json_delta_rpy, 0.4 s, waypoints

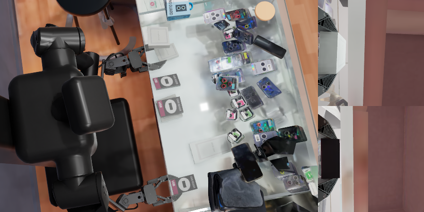R 309 -283 22, 96 8 -27, -8 100 1, 64. L 349 306 42, 97 15 -20, -15 99 0, 68. Camera 236 -223 1768, 3 17 -99, 98 -18 0

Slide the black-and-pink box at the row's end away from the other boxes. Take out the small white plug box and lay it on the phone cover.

{"right": {"position": {"x": 1.7, "y": -6.6, "z": -0.2}, "rotation": {"roll": -0.2, "pitch": -0.2, "yaw": -0.2}, "grip": 0.49}, "left": {"position": {"x": -33.0, "y": -4.9, "z": 4.1}, "rotation": {"roll": -0.1, "pitch": 0.5, "yaw": -0.3}, "grip": 0.52}}
